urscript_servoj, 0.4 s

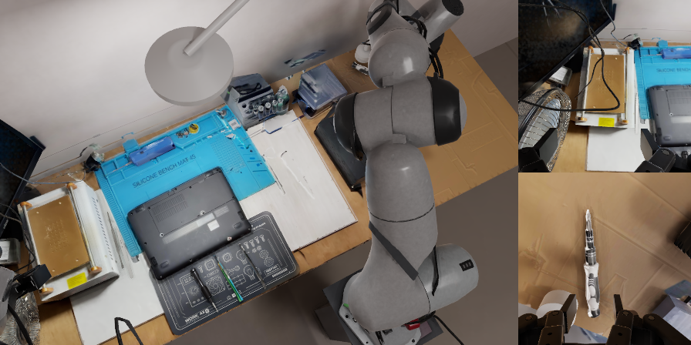R joints -5 45 -37 -97 57 128 77, 585 -673 55, 25 17 -95, -51 86 2, 44. L joints 5 -63 6 -162 0 125 8, 344 357 369, 45 -2 -89, -1 -100 2, 88. Camera 63 -7 1201, 30 -15 -94, -45 -89 0
servoj([-0.0923, 0.7883, -0.6505, -1.6912, 0.9869, 2.2263, 1.3488]) # right
rq_move(129) # right
servoj([0.0868, -1.1073, 0.1044, -2.8360, 0.0068, 2.1853, 0.1478]) # left
rq_move(0) # left

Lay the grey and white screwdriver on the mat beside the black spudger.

servoj([-0.1260, 0.8024, -0.6189, -1.6829, 1.0490, 2.2560, 1.2974]) # right
rq_move(130) # right
